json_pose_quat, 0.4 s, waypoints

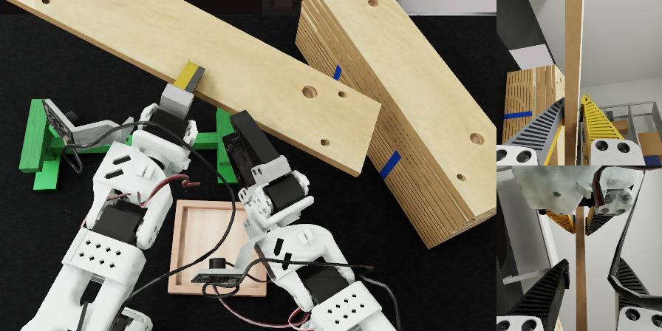R 190 -8 218, 85 50 17, -6 -23 97, 26. L 241 33 233, 95 -32 -4, -4 -24 97, 8. Camera -13 -6 573, 43 -3 -90, 0 -100 3
{"right": {"position": [0.190, -0.008, 0.218], "rotation": [0.324, 0.365, 0.530, 0.694], "gripper": 0.026}, "left": {"position": [0.241, 0.033, 0.233], "rotation": [0.509, 0.632, 0.349, 0.469], "gripper": 0.008}}

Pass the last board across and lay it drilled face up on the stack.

{"right": {"position": [0.189, -0.006, 0.214], "rotation": [0.323, 0.364, 0.530, 0.694], "gripper": 0.025}, "left": {"position": [0.240, 0.035, 0.236], "rotation": [0.506, 0.635, 0.350, 0.467], "gripper": 0.000}}
